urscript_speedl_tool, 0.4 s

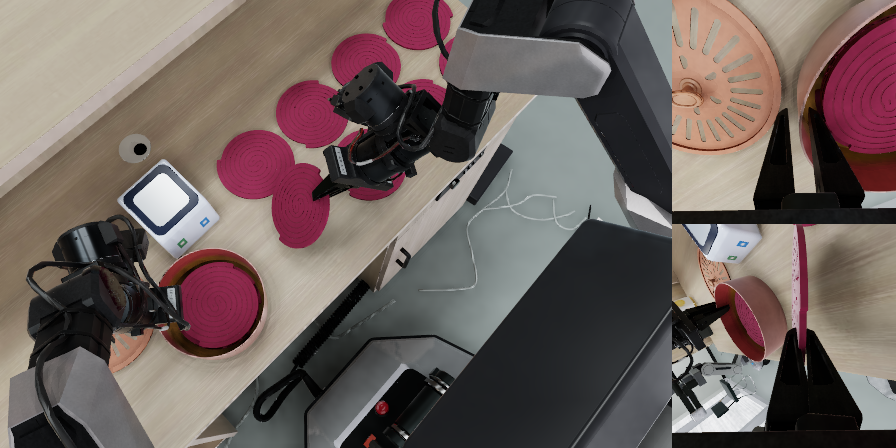R -21 755 296, -70 70 -16, 68 71 17, 4. L -256 809 137, -1 99 13, 99 0 13, 12. Camera 856, 0 95 31, 100 0 0

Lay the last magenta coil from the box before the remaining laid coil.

speedl(in_tool([-0.001, 0.051, 0.024, -0.01, 0.00, -0.02]), a=5) # right
rq_move(193) # right
speedl(in_tool([0.004, -0.002, -0.044, 0.00, 0.00, 0.00]), a=5) # left
rq_move(227) # left
